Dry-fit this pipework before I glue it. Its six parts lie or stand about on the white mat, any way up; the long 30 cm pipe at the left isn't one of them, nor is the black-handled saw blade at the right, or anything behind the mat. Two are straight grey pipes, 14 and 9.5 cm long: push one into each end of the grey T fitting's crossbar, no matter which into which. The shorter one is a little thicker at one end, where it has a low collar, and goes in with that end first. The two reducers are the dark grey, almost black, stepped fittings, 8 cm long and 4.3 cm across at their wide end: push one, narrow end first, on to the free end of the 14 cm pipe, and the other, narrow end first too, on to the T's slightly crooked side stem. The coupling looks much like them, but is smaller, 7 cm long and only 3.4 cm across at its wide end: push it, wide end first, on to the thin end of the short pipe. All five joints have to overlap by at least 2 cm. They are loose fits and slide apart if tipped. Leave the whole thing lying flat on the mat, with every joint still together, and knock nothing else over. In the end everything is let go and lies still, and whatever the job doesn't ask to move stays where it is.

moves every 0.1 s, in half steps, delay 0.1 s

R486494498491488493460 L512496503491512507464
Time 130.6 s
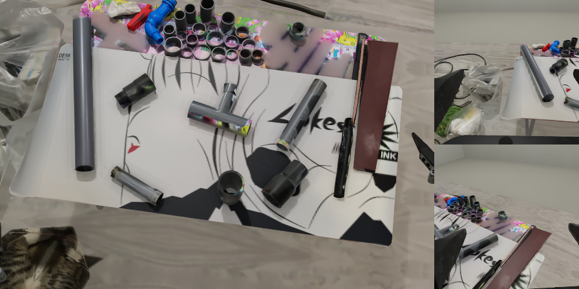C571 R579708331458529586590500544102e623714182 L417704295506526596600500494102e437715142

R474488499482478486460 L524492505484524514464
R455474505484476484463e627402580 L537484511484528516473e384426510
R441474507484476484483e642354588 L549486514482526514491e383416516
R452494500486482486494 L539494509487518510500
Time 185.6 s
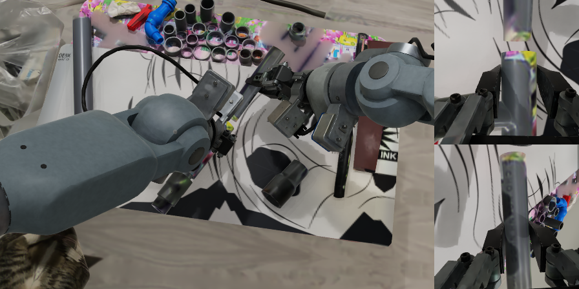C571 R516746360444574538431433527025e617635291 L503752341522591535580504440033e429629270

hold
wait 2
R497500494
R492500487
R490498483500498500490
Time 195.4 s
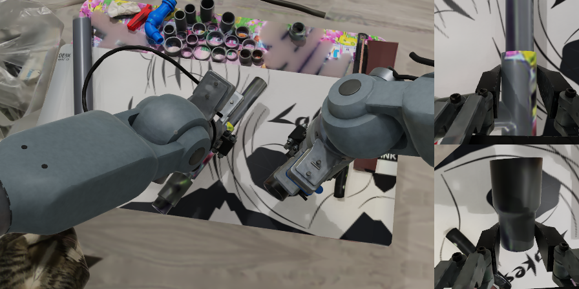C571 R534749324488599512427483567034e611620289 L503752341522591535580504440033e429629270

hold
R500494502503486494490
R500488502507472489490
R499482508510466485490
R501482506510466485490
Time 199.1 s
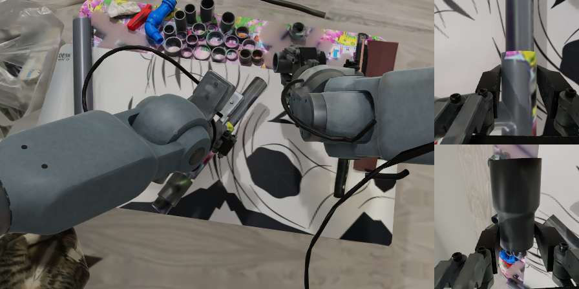C571 R527733365481575564500565424034e584603288 L503752341522591535580504440033e429629270

R500528520510468485490e502522516
R500526520510468487490
R500530516510468487490
R500528518512468485490
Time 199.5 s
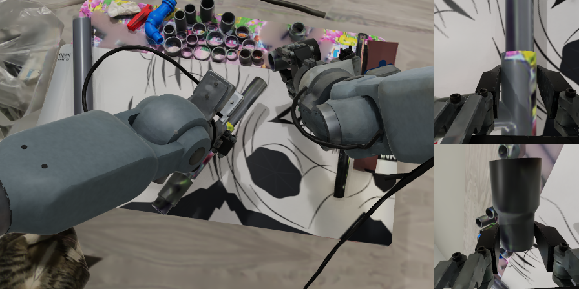C571 R526737369474572564522569431034e583606291 L503752341522591535580504440033e429629270

R498530514512466485490
R497528512512466485490e500526516
R497528508512468485490e506528517
R497526506512472487490
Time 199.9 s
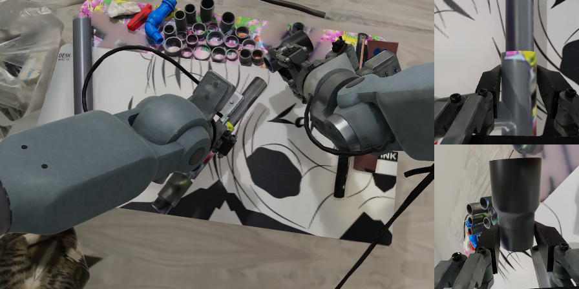C571 R525743371465570562545571446034e580609293 L503752341522591535580504440033e429629270

R498516504507482493490
R498514500505482493490
R494512499507478491490e507514507
R496514500507480489490e511516507
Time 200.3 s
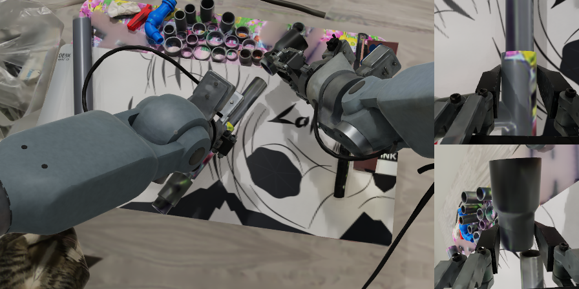C571 R523746371459569560559570460034e579613295 L503752341522591535580504440033e429629270

R496512498509480491490
R489508493509476491490
R495510491507480491490
R498506498505490495490
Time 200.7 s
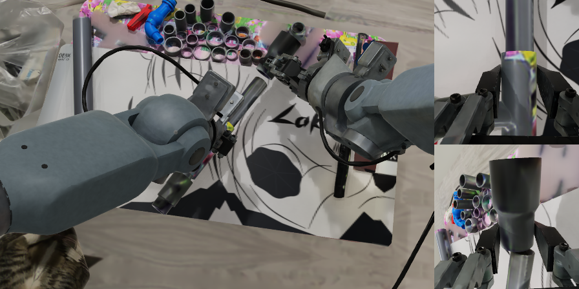C571 R522748369454568557569568474034e579614296 L503752341522591535580504440033e429629270

hold
hold
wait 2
R497502494
R492502487
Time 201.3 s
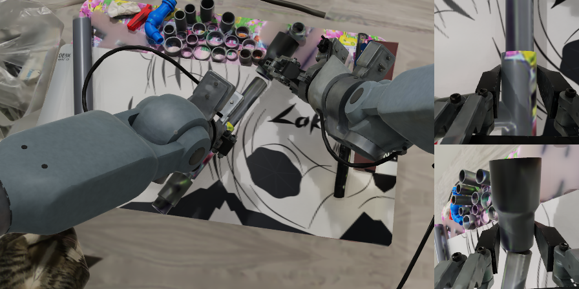C571 R522748370454568558569568475034e578614297 L503752341522591535580504440033e429629270

R488504480498502502490
R486502484
R486500486
R491504491
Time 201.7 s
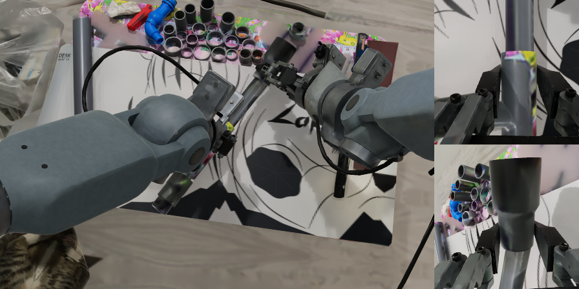C571 R521749367455568558569568474034e577614297 L503752341522591535580504440033e429629270

R493510493
R495516493
R495516495496500502490
R497512496491500507490e522512503
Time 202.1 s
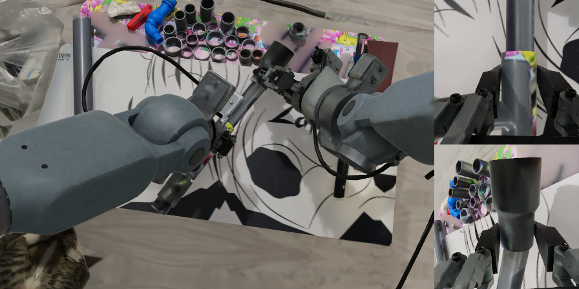C571 R520750366454568557569568474034e577616297 L503753341521591535580504440033e429629270

R497508496487500510490e530510502
R497506494482500512490 L502498502
R497504494482500512490
R495502491482500512490
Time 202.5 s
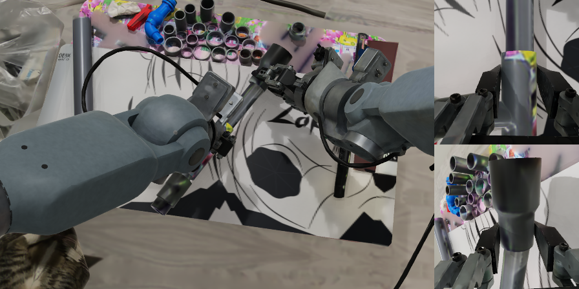C571 R519751365449570550563570467034e582617297 L503753341521591535580504440033e429629270

R493500491482500512490
R491498491485500510490
R491498489489500509490
R490498487493500507490e496498500
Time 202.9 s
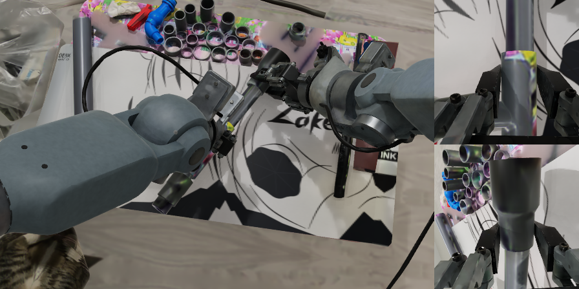C571 R517751363444571542558571460034e585618297 L503752342522591535580504440033e429629270

R490498485493502505490e490496499
R493500489
R493498489
R491498489
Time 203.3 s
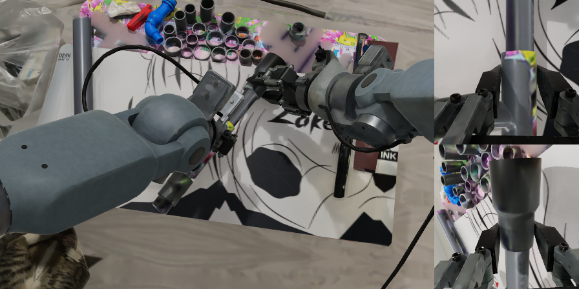C571 R516751362442571541557571457034e584617297 L503752342522591535580504440033e429629270

R490498487
R488498486
R488498486
R488498486
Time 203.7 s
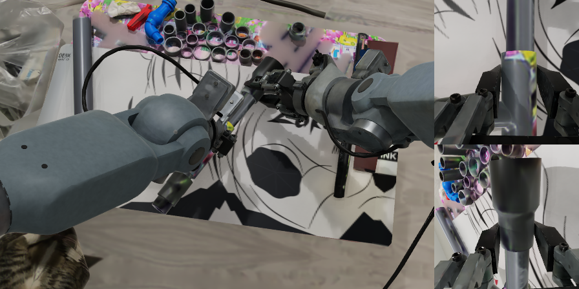C571 R515751360443571541557571457034e584617297 L503752341522591535580504440033e429629270

R491498491
R495498495
hold
hold
